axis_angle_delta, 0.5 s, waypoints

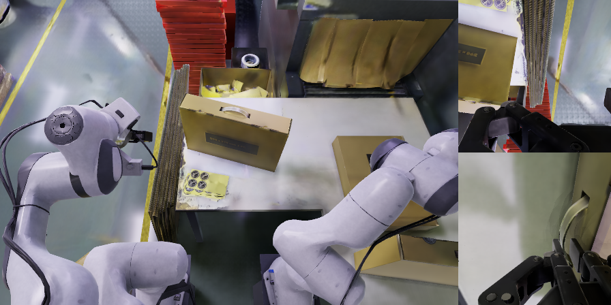R 366 -840 60, 30 12 -95, -1 99 12, 16. L 347 283 406, 49 -2 -87, 3 100 0, 87. Camera -101 16 1100, 50 -3 -87, -2 -100 2

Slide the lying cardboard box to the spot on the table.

right position: 0.2 1.1 -1.4; rotation: -0.90 -0.33 -0.28 0.6
